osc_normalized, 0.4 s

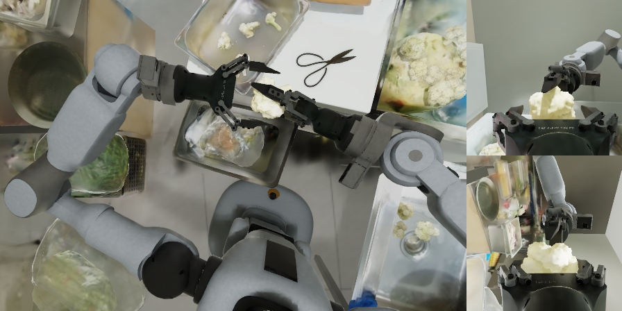R 403 162 449, 12 99 -9, 1 9 100, 81. L 401 123 452, 18 -98 -9, -98 -18 0, 97. Camera 285 103 1019, -2 11 -99, 33 -94 -11

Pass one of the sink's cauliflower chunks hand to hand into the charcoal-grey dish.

[0.003, -0.005, 0.002, 0.000, -0.004, -0.001, -0.39, 0.004, -0.001, 0.007, 0.002, -0.009, 0.007, -0.47]
